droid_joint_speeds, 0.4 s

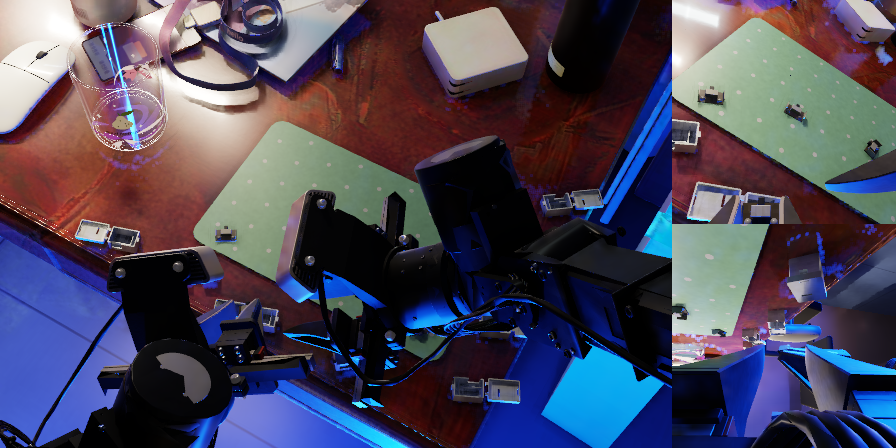R joints 31 105 60 -6 -37 -38, 319 11 45, 11 78 -62, -99 15 1, 30. L joints -48 95 29 38 -27 -39, 319 60 42, 85 -28 -44, -9 -91 40, 17. Camera 0 1 704, 52 -2 -85, 1 -100 3

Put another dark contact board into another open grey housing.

[0.05, 0.25, 0.02, 0.25, 0.03, 0.05, 0.66, 0.02, 0.16, -0.08, 0.28, 0.06, 0.00, 0.86]
